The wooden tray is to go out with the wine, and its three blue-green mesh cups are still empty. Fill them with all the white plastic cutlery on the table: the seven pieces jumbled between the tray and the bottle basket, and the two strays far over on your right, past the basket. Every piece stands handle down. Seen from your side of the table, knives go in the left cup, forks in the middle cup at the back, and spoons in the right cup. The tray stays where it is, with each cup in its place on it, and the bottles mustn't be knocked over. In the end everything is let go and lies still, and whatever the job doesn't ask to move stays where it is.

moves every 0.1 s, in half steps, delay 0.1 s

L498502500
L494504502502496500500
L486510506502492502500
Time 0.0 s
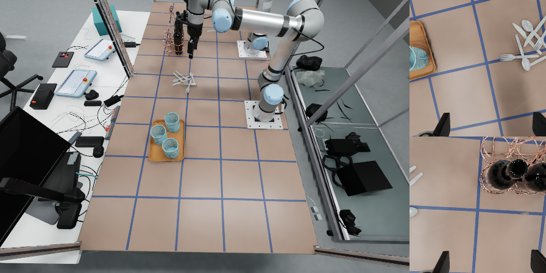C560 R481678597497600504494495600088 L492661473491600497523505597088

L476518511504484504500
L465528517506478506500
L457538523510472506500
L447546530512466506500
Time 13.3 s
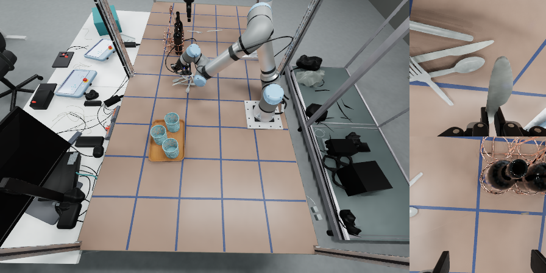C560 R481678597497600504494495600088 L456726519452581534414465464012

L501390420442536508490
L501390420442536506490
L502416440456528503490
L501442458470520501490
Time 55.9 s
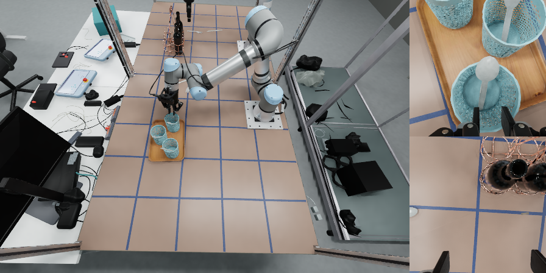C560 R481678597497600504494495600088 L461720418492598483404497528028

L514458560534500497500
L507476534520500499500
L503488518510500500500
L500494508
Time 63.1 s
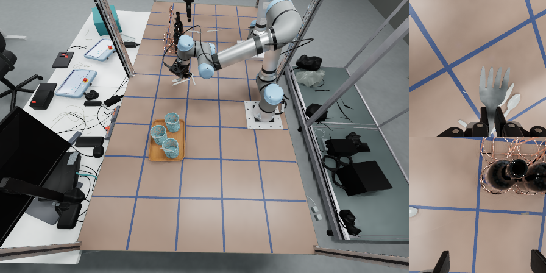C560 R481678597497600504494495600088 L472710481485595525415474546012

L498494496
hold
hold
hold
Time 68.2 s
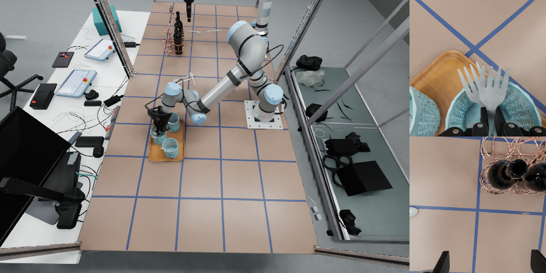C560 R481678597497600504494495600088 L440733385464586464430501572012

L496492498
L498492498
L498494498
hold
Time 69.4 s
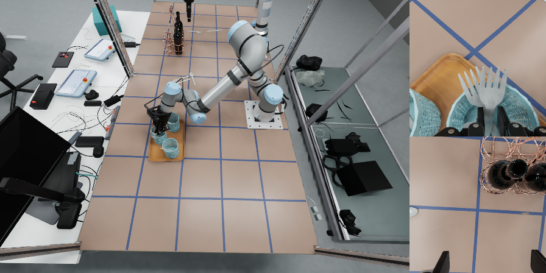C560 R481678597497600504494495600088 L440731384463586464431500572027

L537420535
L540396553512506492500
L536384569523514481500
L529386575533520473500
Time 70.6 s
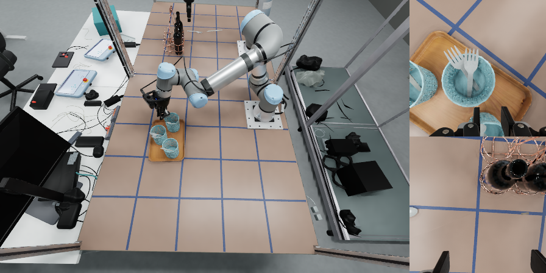C560 R481678597497600504494495600088 L446709398476596487440496580027

hold
hold
hold
hold
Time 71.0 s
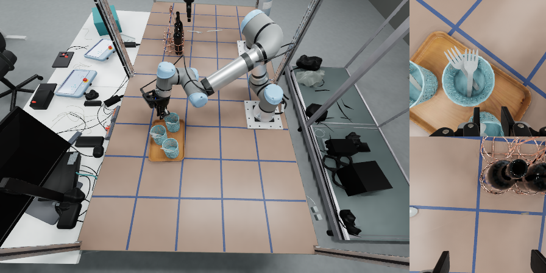C560 R481678597497600504494495600088 L446708398476596487440496580027

hold
L493512520504502498500
L479536577514506492500
L462572663527510481500
L451610764541516467500
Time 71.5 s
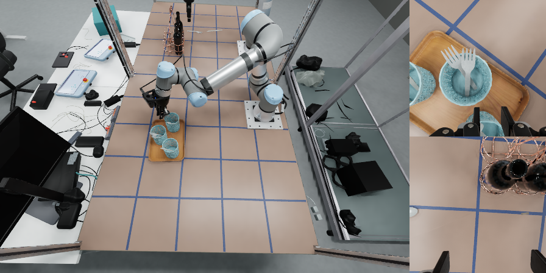C560 R481678597497600504494495600088 L445710403477597489441495580027

L460598735535514469500
L473618809543518457500
L486590737533514465500
L509610812538516453500
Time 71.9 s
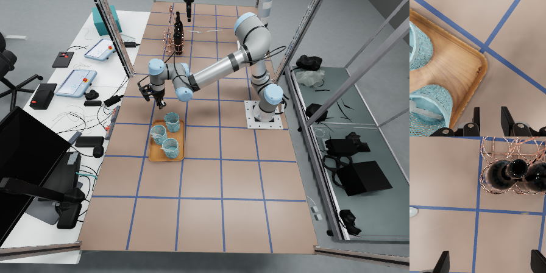C560 R481678597497600504494495600088 L440723435491599507445489583027

L514586742529512461500
L545604815532512447500
L542580743523510459500
L574594804524510445500
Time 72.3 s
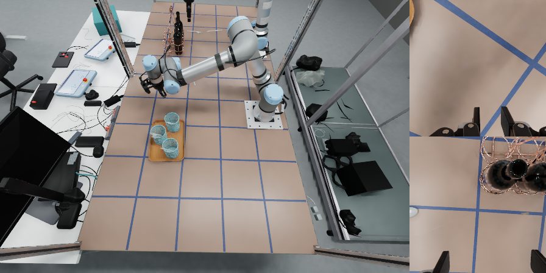C560 R481678597497600504494495600088 L442734468510598520448488584027

L564570732519508457500
L595580775518508445500
L579560705513506460500
L602564729510508452500
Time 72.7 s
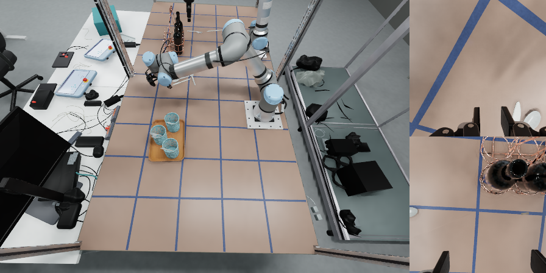C560 R481678597497600504494495600088 L451743499529592527449492585027

L612560720508508452500
L602552689505506458500
L577538637503504468500
L549524584501502480500
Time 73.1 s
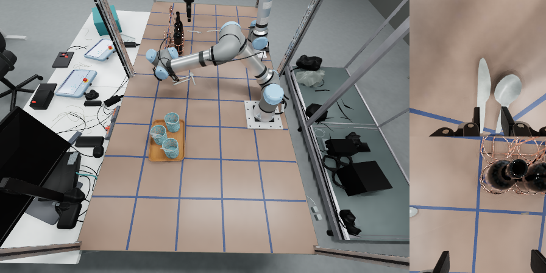C560 R481678597497600504494495600088 L462750523546584528450498587027

L528514545500500490500
L515508522
L508506512
L504506506
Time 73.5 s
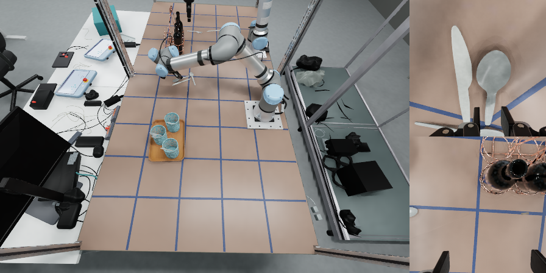C560 R481678597497600504494495600088 L465751529549582528450500587027

L504506504
L502504502
hold
hold
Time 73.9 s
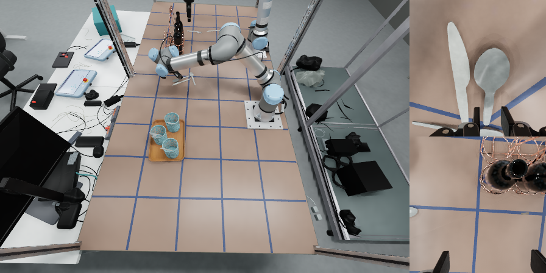C560 R481678597497600504494495600088 L466751529550582528450500587027

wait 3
L498502496500502500495
L496502496500502500495
L494504494500502500495
L492504494
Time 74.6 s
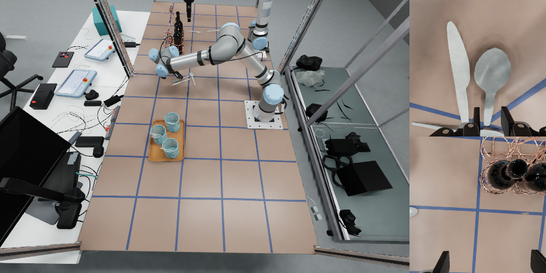C560 R481678597497600504494495600088 L466752529550582528451500587023

L492504492
L492506492
L492506494
L494504494
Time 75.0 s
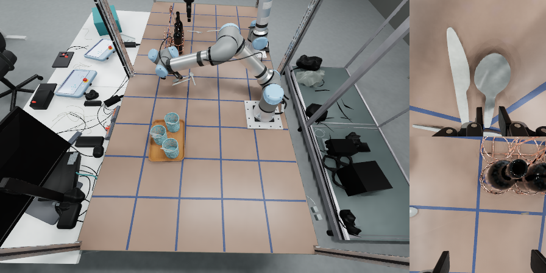C560 R481678597497600504494495600088 L465753529550582528451500587022

L494504496
L496504496
L496506496
L496506496
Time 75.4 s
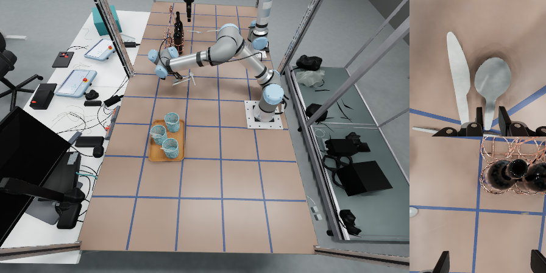C560 R481678597497600504494495600088 L465753528550582528451500587022

L496508498
L496508498
L498508498
L498506498
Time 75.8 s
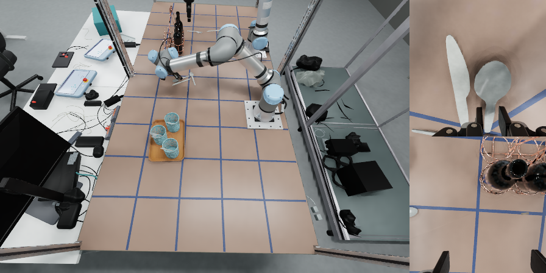C560 R481678597497600504494495600088 L465754528550582528451500587022

L498504498
L498502498
hold
hold
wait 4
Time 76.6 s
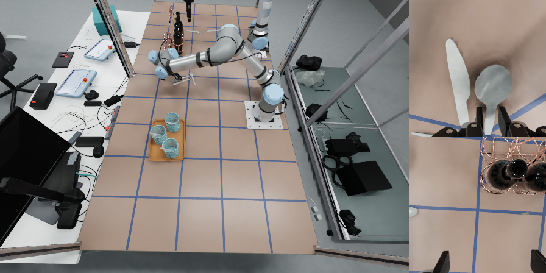C560 R481678597497600504494495600088 L465755528550582528451500587022

L500500500500498500479
L500500500500498498479
L500500500500498500479
hold
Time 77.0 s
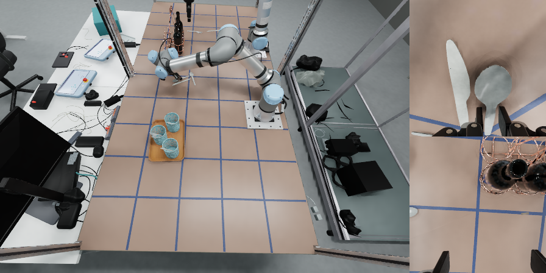C560 R481678597497600504494495600088 L464755528550582528451501587012

L500476500502500500489
L502452502502500500489
L499436474497500516489
L494426448493498532490
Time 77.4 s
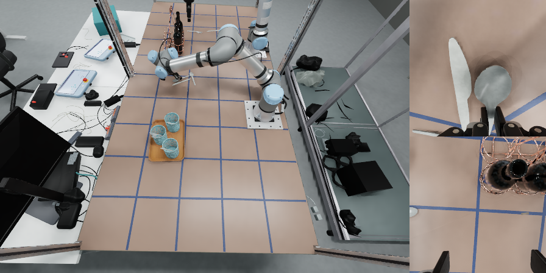C560 R481678597497600504494495600088 L465752528550582528450500587012

L494442448493498532490
L497460456493498524490
L497476472495498516490
L499486484496500508490
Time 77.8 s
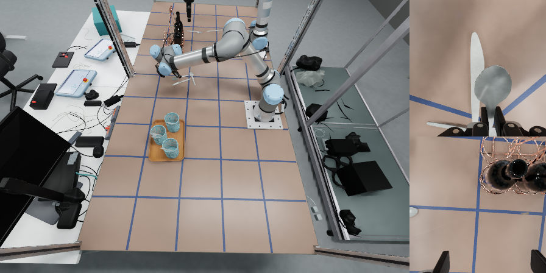C560 R481678597497600504494495600088 L464746522539588526450497586012

L500492492
L500494496
L500496498
hold
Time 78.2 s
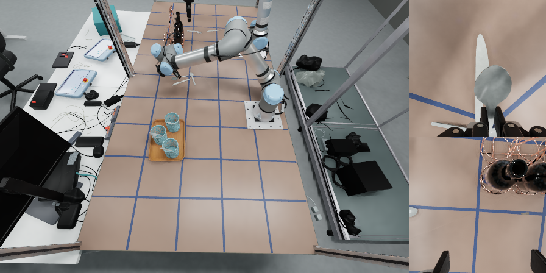C560 R481678597497600504494495600088 L464745521538589525450497586012

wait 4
L491496484500498504490
L468480437496498514490
L437458364491494530490
L410428275482490549490
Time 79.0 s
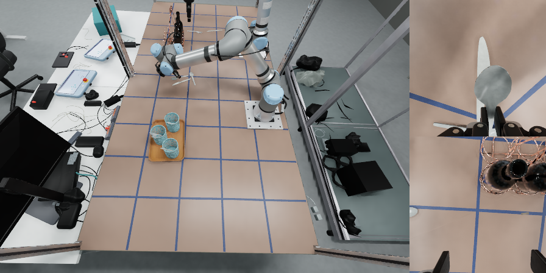C560 R481678597497600504494495600088 L462743517535590525450496586012

L423434299481492543490
L417408235472488555490
L441428296477490541490
L443400230468484551490
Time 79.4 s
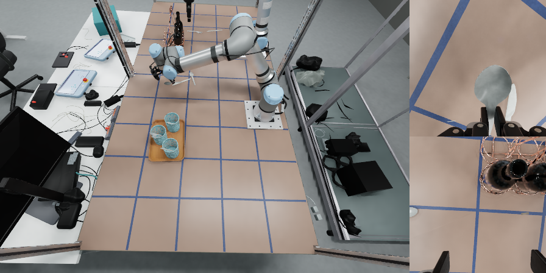C560 R481678597497600504494495600088 L451734490514597518448493585012

L461420289475486539490
L470390221464482549490
L483414284471484537490
L501384228460480545490
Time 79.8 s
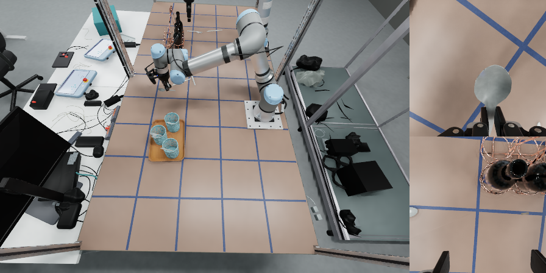C560 R481678597497600504494495600088 L446723461495600506444493582012

L507410292467484533490
L527386249459478539490
L526412311469482529490
L545398288463478531490
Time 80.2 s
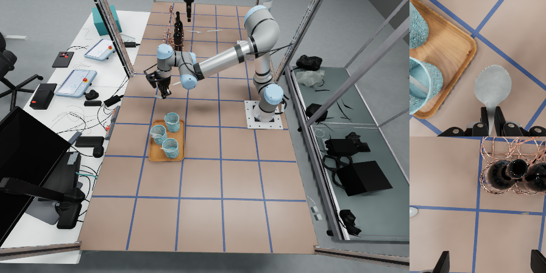C560 R481678597497600504494495600088 L447710433480597490439495579012

L555398296463478529490
L554410324467480525490
L544434374475486517490
L529458423484490511490
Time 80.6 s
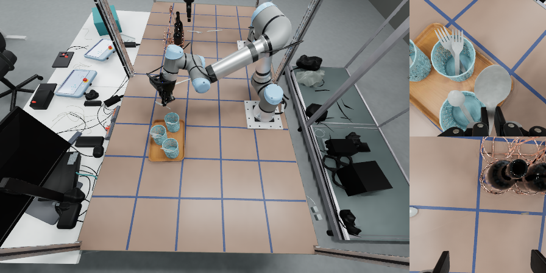C560 R481678597497600504494495600088 L452699411470592474433499574012

L519478459492494504490
L509490480
L506496490
L504500494
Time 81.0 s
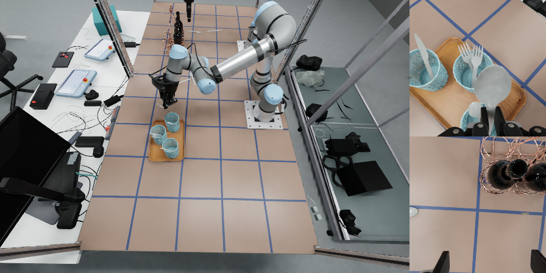C560 R481678597497600504494495600088 L454696406469590470431500572012

L502502496
hold
hold
hold
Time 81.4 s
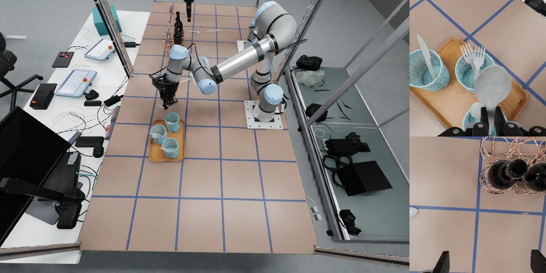C560 R481678597497600504494495600088 L455696405469590470431500572012

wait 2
L498524502
L496580504
L498652508
L509712516
L521734521
L527704521
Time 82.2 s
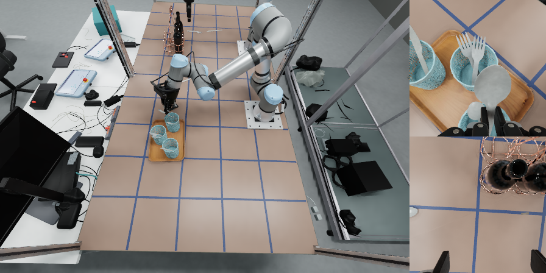C560 R481678597497600504494495600088 L455715406469590470431500572012

L525646517
L518590511
L510548508
L506524504
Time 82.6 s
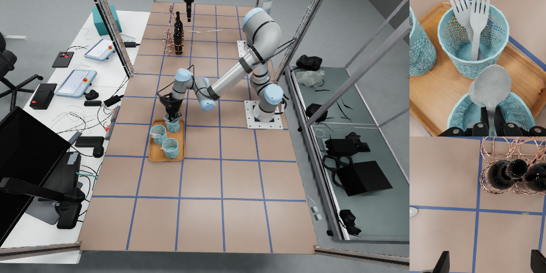C560 R481678597497600504494495600088 L457732408469590470431500572012

L502512502
L500504502
hold
hold
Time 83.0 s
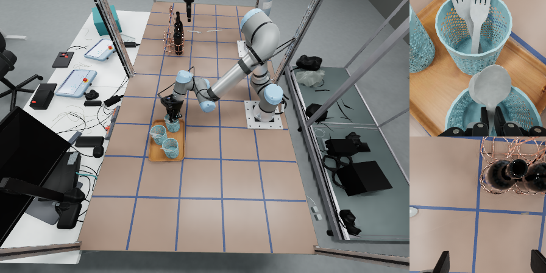C560 R481678597497600504494495600088 L458734408469590470431500572012

hold
hold
L500496498
L498496498
L498496498
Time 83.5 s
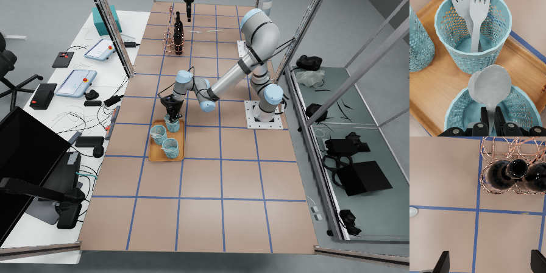C560 R481678597497600504494495600088 L458734408470591470431500572012

L498496498
hold
hold
hold
L502500500500500500516
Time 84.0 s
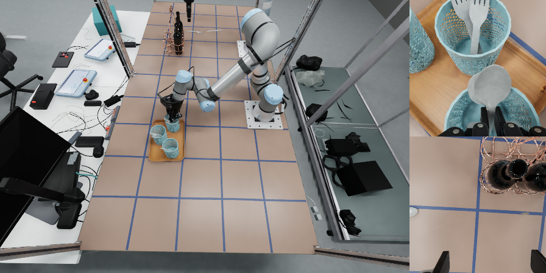C560 R481678597497600504494495600088 L457733408469590470431500572012

L502502500500502500516
L502502502500500500516
L502502502500500500515
L517460517500500500508
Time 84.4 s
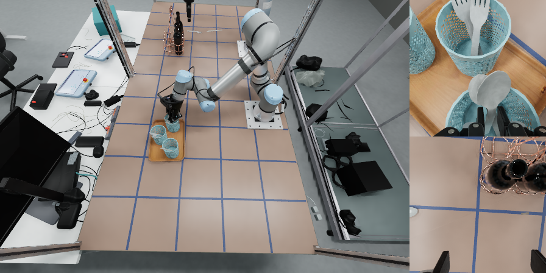C560 R481678597497600504494495600088 L457733408469590470431500572027

L531416531
L531392573512508490500
L528382607521514479500
L517408595521514481500
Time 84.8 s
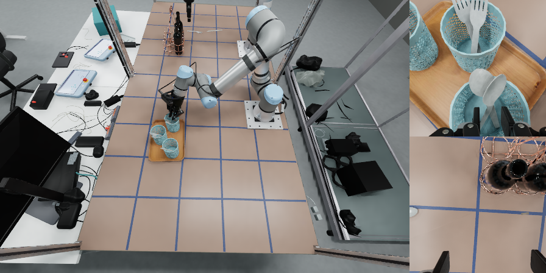C560 R481678597497600504494495600088 L461724413471592473432500573027

L509436574518510485500
L506462546512506492500
L503480524506504496500
L500490514
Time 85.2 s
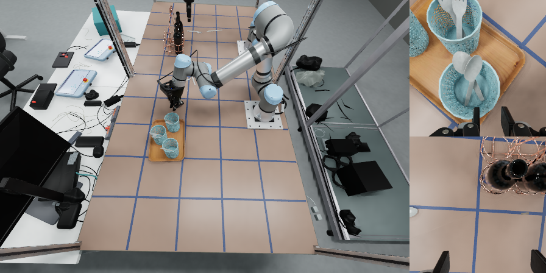C560 R481678597497600504494495600088 L462717422475595480435499576027

L498494508
L498496504
hold
hold
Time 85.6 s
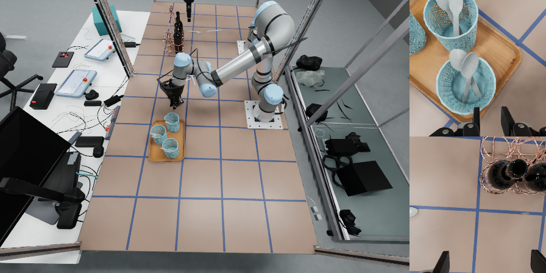C560 R481678597497600504494495600088 L462716423476595481436499576027

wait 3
L496506508502500498500
L487520534508504494500
L473540575515508483500
L460564625525514473500
L452586678535520463500
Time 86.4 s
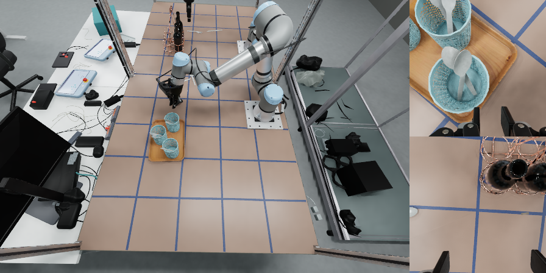C560 R481678597497600504494495600088 L459718428479597485437498578027

L456604726542522453500
L468584687535518461500
L479592717536518455500
L496596740538518447500
